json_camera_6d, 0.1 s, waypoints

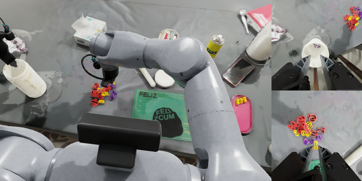R -105 -39 890, -1 43 90, 35 -84 41, 11. L -484 -100 764, 0 43 90, 78 56 -27, 27. Camera 864, 0 -43 -90
{"right": {"position": [-0.105, -0.039, 0.890], "rotation": [-0.937, -0.321, 0.139, 0.350, -0.844, 0.407], "gripper": 0.011}, "left": {"position": [-0.484, -0.100, 0.764], "rotation": [0.624, -0.707, 0.333, 0.782, 0.563, -0.267], "gripper": 0.027}}

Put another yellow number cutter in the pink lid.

{"right": {"position": [-0.093, -0.043, 0.887], "rotation": [-0.917, -0.360, 0.170, 0.398, -0.830, 0.390], "gripper": 0.008}, "left": {"position": [-0.484, -0.100, 0.764], "rotation": [0.632, -0.702, 0.328, 0.775, 0.569, -0.275], "gripper": 0.026}}
